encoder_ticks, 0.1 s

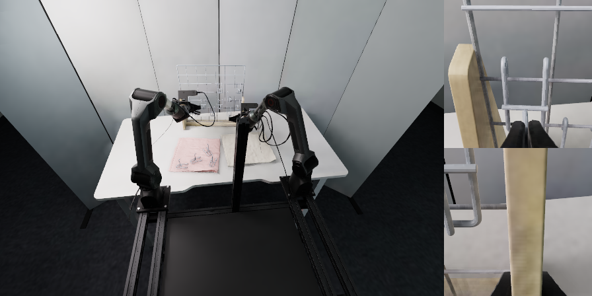R joints 34 124 -57 56 -47 -27, 474 -148 88, 91 -11 -41, -11 -99 1, 11. L joints -24 109 -55 -38 -33 25, 491 168 174, 93 -6 -37, -7 -100 0, 2. Camera -487 81 780, 71 -8 -70, -11 -99 0
2437,3456,1397,2681,1515,1742,11,1777,3288,1423,1619,1676,2335,2

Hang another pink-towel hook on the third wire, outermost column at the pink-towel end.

2437,3456,1397,2681,1515,1742,0,1782,3306,1408,1624,1674,2331,0
